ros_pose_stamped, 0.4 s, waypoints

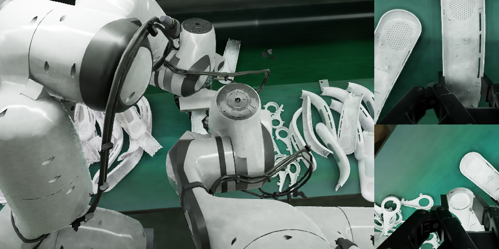R 268 -56 147, 23 -1 -97, 69 70 16, 40. L 421 8 37, -10 -1 -99, -11 99 0, 48. Camera -96 11 939, 47 3 -88, 2 -100 -2
right_pose: {position: {x: 0.2683, y: -0.0563, z: 0.1468}, orientation: {x: 0.382, y: 0.917, z: 0.040, w: 0.107}}
right_gripper: {position: 0.0397}
left_pose: {position: {x: 0.4210, y: 0.0081, z: 0.0373}, orientation: {x: 0.056, y: -0.997, z: 0.002, w: 0.052}}
left_gripper: {position: 0.0477}

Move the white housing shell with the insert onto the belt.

right_pose: {position: {x: 0.2788, y: -0.0262, z: 0.1593}, orientation: {x: 0.211, y: 0.971, z: 0.023, w: 0.113}}
right_gripper: {position: 0.0000}
left_pose: {position: {x: 0.4235, y: 0.0081, z: 0.0537}, orientation: {x: 0.056, y: -0.997, z: 0.003, w: 0.056}}
left_gripper: {position: 0.0078}
